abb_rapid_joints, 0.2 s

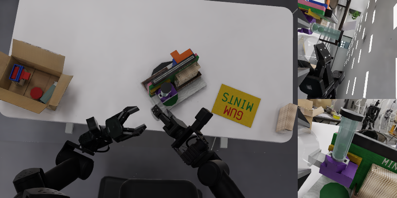R joints 4 -24 38 -101 -79 9 -10, 386 11 147, 65 64 -41, 2 -56 -83, 68. L joints -7 30 -59 -61 57 -51 -42, 347 78 163, 53 -83 16, -83 -48 26, 69. Camera 130 17 1420, 22 3 -97, 14 -99 0
T_ROB_R: MoveAbsJ [3.6,-24.1,38.0,-100.8,-79.2,8.6,-9.9], vmax, fine, tool0;
T_ROB_R: g_MoveTo 68.0;
T_ROB_L: MoveAbsJ [-7.2,30.4,-58.9,-60.6,57.4,-51.1,-42.0], vmax, fine, tool0;
T_ROB_L: g_MoveTo 68.6;

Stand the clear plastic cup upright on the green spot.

T_ROB_R: MoveAbsJ [3.3,-25.3,39.9,-101.5,-71.4,6.6,-12.8], vmax, fine, tool0;
T_ROB_R: g_MoveTo 26.6;
T_ROB_L: MoveAbsJ [-3.2,35.8,-59.0,-66.8,54.6,-51.4,-33.1], vmax, fine, tool0;
T_ROB_L: g_MoveTo 26.5;
